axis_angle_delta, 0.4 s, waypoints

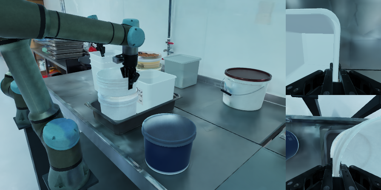R 406 -146 253, 1 10 -100, 0 100 10, 15. L 638 540 256, 13 -14 -98, 6 99 -13, 14. Camera -170 -956 611, 59 71 -38, 77 -64 0

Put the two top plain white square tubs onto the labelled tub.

right position: -0.1 0.0 -3.3; gripper: 4.8
left position: 0.1 0.0 0.0; rotation: 0.19 -0.07 0.98 0.2; gripper: 0.0
